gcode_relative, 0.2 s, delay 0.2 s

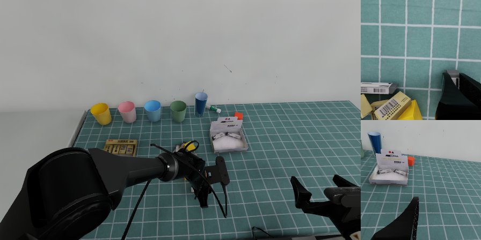R 177 -318 177, 93 -10 -35, -5 -99 15, 100. L 218 -48 20, 1 -31 -95, -100 -4 0, 16. Camera 25 49 603, 66 -3 -75, -3 -100 1

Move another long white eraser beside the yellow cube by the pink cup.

T2 G91 G1 X3.5 Y10.1 Z22.2 A-0.9 B-0.6 C0.9 S26.4
